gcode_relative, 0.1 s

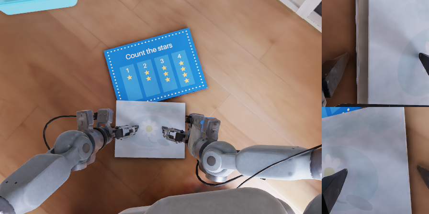R 303 -21 23, 42 32 -85, -12 -91 -41, 94. L 326 141 23, 26 -43 -86, -12 -90 42, 92. Camera 122 48 1438, 18 -2 -98, -11 -99 0

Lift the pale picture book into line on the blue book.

T1 G91 G1 X0.0 Y3.0 Z0.2 A0.0 B0.0 C0.0 S91.8
T2 G91 G1 X-0.1 Y-2.5 Z0.1 A0.0 B0.0 C0.0 S91.1
